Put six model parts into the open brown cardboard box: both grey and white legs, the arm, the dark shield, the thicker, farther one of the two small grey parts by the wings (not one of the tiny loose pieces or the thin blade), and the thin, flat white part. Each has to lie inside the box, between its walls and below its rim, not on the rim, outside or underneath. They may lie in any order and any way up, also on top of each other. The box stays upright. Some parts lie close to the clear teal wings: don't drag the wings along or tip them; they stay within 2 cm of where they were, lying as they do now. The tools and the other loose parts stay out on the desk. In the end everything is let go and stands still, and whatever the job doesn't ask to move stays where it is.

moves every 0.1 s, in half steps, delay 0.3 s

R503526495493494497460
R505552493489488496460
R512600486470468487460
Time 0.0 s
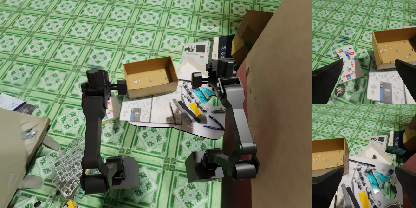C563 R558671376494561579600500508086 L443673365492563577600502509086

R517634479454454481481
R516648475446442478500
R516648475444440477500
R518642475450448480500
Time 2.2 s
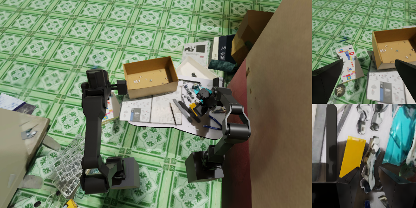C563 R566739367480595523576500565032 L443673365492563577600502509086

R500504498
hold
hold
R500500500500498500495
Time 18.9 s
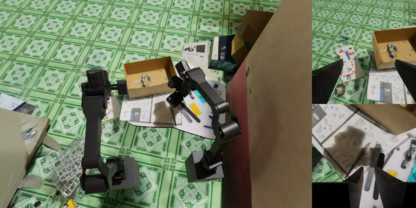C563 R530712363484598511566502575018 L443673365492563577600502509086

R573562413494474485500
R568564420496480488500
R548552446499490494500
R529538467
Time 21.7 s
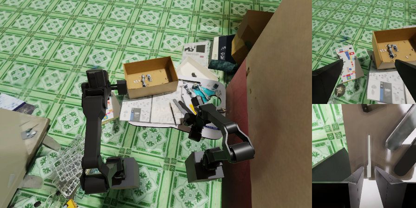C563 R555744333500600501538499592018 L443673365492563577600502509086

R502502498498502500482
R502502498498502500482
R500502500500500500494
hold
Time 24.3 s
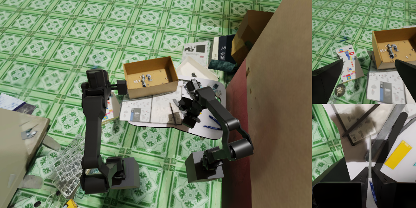C563 R544721347496600507550496586003 L443673365492563577600502509086

R414454611522550521497
R415460613522550521497
R413472615521546519497
R413480615521546519497
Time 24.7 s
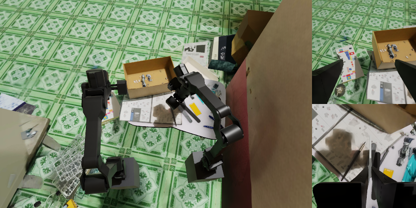C563 R526710368487596523575494565003 L443673365492563577600502509086

R417500616519540517497
R419516616517536516497
R428550609512524510497
R439572601507516505497
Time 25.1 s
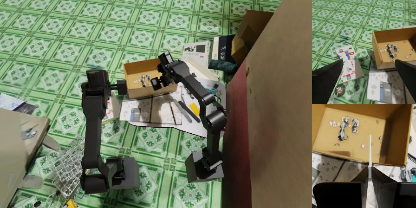C563 R509706392486590542593497537003 L443673365492563577600502509086

R456602578502506502497
R471616561
R484604541
R492580528
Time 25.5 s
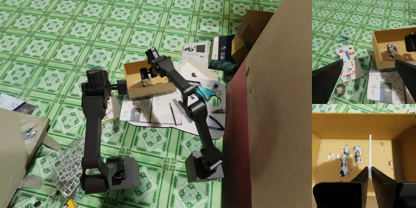C563 R496717413488586550597501522003 L443673365492563577600502509086

R496554515
R498538511
R499522504500498500514
R500508502500500500514
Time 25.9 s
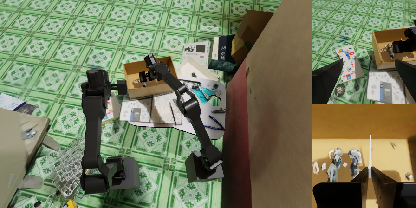C563 R493736420489586550598500521003 L443673365492563577600502509086

R500502498500500500513
hold
hold
hold
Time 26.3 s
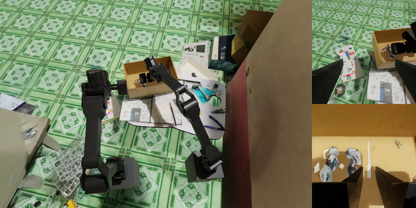C563 R493740421488586550598501522019 L443673365492563577600502509086

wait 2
R501474494
R502452486
R514408473
R522382462
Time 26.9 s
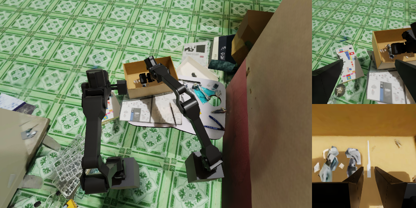C563 R493740421488586550598500522018 L443673365492563577600502509086

R557384450498496498500
R586400444493494497500
R614436441491490495500
R624456438489488496500
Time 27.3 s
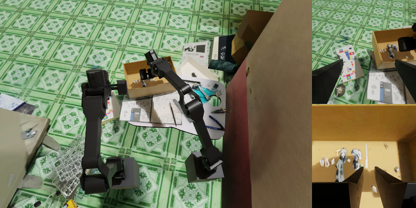C563 R496721415488586550598501522018 L443673365492563577600502509086

R632484438489486496516
R637500442489486494516
R631532445489486494508
R626556450489486496500
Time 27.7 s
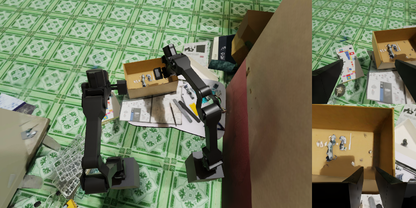C563 R519707403487589544596500529022 L443673365492563577600502509086

R599590462489490496500
R573610472491490497500
R536594486496494499500
R515566494
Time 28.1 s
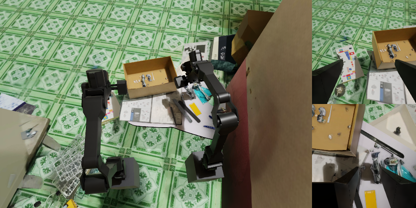C563 R544714393486592536593500537034 L443673365492563577600502509086

R502530500
R502512500
hold
hold
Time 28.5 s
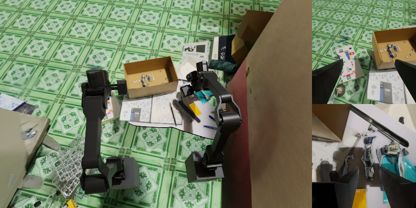C563 R551730390485593533591500541034 L443673365492563577600502509086

R500520502503504504500
R499540506505506507500
R499554504503506508500
R500554502503504506500
R500542500
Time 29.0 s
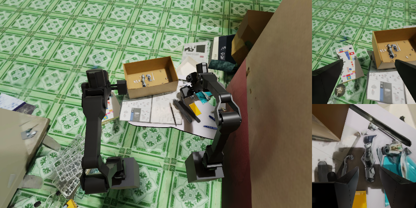C563 R551733390484592535592501540034 L443673365492563577600502509086

R500528500
R500514500
R500504500
hold
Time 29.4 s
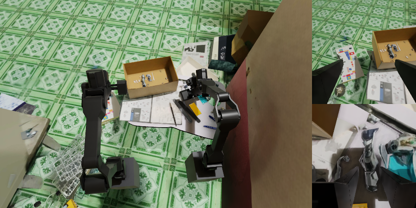C563 R551742390482591537593503537034 L443673365492563577600502509086

hold
R502502500500500500466
R500502500500500500466
R500500500500500500481
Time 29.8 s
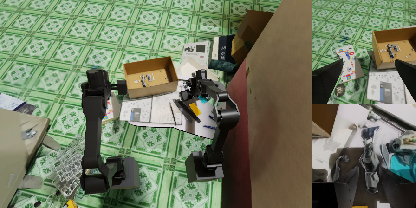C563 R551743390482591537593503537034 L443673365492563577600502509086

R500500498500500500485
R502500500500500500485
R500502500500500500485
R500490500
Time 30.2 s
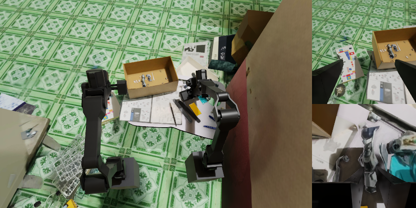C563 R551743391482591537593503537015 L443673365492563577600502509086

R500478498
R500456500
R500440502
R500446502
R500458502
R502478500
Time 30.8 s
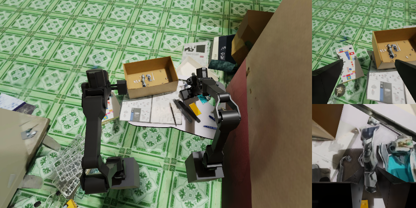C563 R551738390482591537593503537015 L443673365492563577600502509086

R500490500
hold
hold
hold
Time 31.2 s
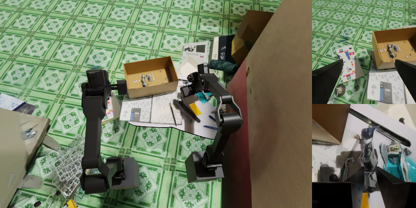C563 R551731390482591537593503537015 L443673365492563577600502509086

R500476500
R496452503
R481410507500504500490
R463384510502508500490
R429390523504510499490
R404414534504512499490
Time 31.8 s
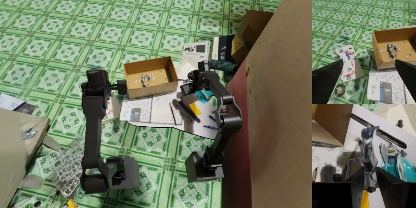C563 R550724391482591537593503537015 L443673365492563577600502509086

R381456541502512500490
R373484544502514500490
R376520548502514500490
R376538548504512499490
